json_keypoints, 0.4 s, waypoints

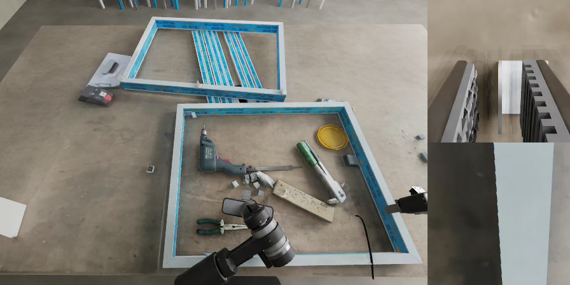R 479 -423 100, -1 2 -100, -2 -100 -2, 80. L 498 79 23, 22 -3 -97, -18 -98 -1, 15. Camera 399 177 717, 46 1 -89, 1 -100 -1
{"right": {"points": [480.8, -424.7, 220.3, 480.0, -372.7, 101.2, 478.2, -472.7, 99.5]}, "left": {"points": [471.4, 83.2, 139.6, 494.7, 62.0, 22.5, 501.0, 96.5, 22.8]}}

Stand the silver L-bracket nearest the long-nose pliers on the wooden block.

{"right": {"points": [481.7, -422.6, 221.3, 480.8, -370.7, 102.1, 479.0, -470.6, 100.5]}, "left": {"points": [472.5, 83.5, 144.2, 496.5, 69.8, 27.0, 500.1, 89.4, 27.1]}}
